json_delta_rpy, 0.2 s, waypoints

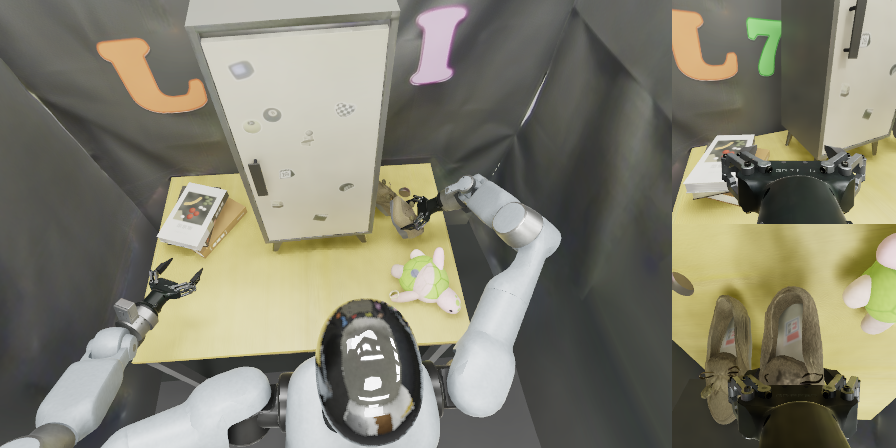R 624 -243 162, 17 66 -73, -98 17 -8, 89. L 421 451 332, 88 -39 -27, -40 -92 0, 101. Camera -96 38 1315, 53 -3 -85, -8 -100 -2

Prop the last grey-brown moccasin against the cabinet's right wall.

{"right": {"position": {"x": 16.5, "y": 12.3, "z": -22.4}, "rotation": {"roll": -6.7, "pitch": 0.6, "yaw": 2.2}, "grip": 0.48}, "left": {"position": {"x": -0.1, "y": 0.0, "z": 0.0}, "rotation": {"roll": 0.1, "pitch": 0.0, "yaw": -0.1}, "grip": 1.00}}
